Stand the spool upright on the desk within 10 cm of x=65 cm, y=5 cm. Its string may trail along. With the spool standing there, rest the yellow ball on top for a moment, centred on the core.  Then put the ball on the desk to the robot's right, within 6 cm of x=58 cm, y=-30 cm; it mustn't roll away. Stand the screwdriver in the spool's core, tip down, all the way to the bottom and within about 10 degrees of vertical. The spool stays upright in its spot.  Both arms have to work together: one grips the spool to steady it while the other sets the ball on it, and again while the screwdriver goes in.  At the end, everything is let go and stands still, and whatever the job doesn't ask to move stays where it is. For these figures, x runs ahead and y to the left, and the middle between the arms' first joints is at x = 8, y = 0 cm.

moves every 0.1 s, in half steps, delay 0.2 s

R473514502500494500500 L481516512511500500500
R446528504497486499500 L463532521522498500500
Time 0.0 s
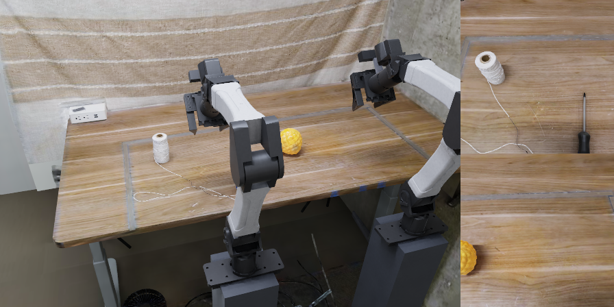C535 R605658533481567572596498527074 L481658498479570568596502528075

R431540506496482500500 L452544526526498500500
R425558506493482499500 L450554531528500500500
R427570506490482497500 L450548542536504503500
R431570504490484497500 L453538545538506504500
R429568505490484497500 L450538548539506506500
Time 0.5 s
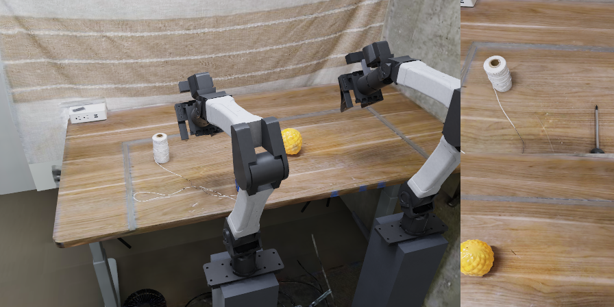C535 R592662534472566570592498539074 L472667501476560576595497532075

R428566507493484499500 L447534551540506508500
R429562507493484499500 L449540550538506509500
R429566505493484499500 L449550546536508509500
R426566504492482497500 L449550544537508511500
R429564500492482497500 L450542542536508514500
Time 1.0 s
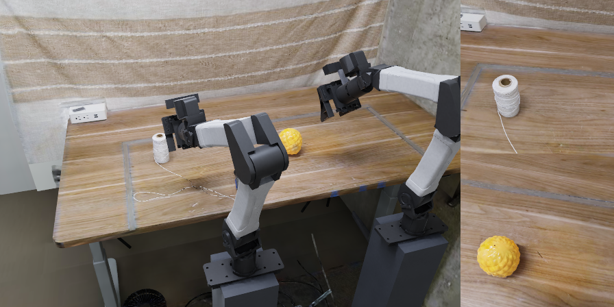C535 R577670536464568564586498550074 L461676508474542587595493532075

R425564502492482497500 L449538540537506517500
R426558504493482499500 L451532539538506519500
R429548507496482500500 L454530536535506518500
R447532506498486501500 L468516523529506512500
R466514507501490502500 L475508519524506512500
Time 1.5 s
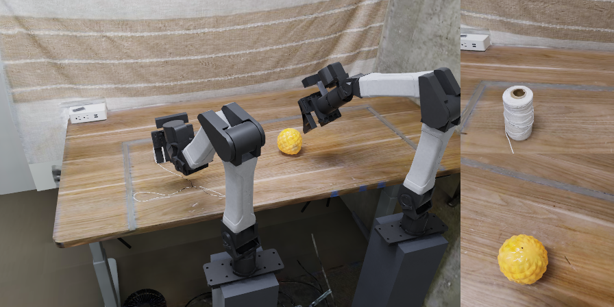C535 R564682536460572556580498560074 L450687515473523593596495529075

R481504506501494502500 L482506514522504513500
R488504503 L484520513519504510500
R489508500 L484528509513504506500
R493514499 L485522506510502504500
R492514497 L487514505510502504500
